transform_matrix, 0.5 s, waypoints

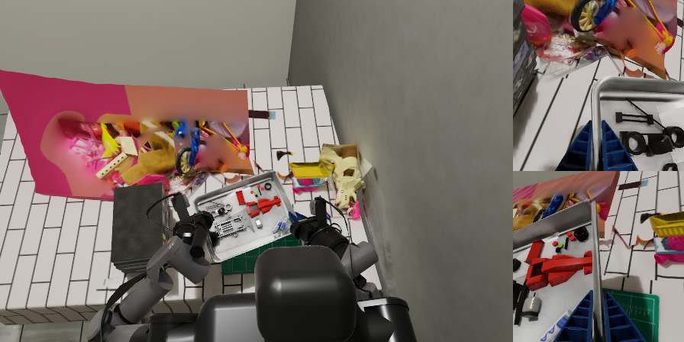R 364 -86 199, 70 45 -55, 27 -89 -38, 10. L 381 221 198, 69 3 -72, 30 -92 25, 9. Camera 8 44 1285, 43 -2 -90, -5 -100 0
right matrix: 0.655 0.272 0.705 0.364 -0.115 -0.886 0.449 -0.086 0.746 -0.375 -0.549 0.199; gripper: 0.010
left matrix: 0.661 0.295 0.690 0.381 0.383 -0.923 0.028 0.221 0.645 0.246 -0.723 0.198; gripper: 0.009

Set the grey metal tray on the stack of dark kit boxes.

right matrix: 0.661 0.363 0.657 0.411 -0.042 -0.856 0.515 -0.006 0.749 -0.368 -0.550 0.293; gripper: 0.000
left matrix: 0.612 0.381 0.693 0.399 0.449 -0.889 0.092 0.301 0.651 0.255 -0.715 0.294; gripper: 0.000
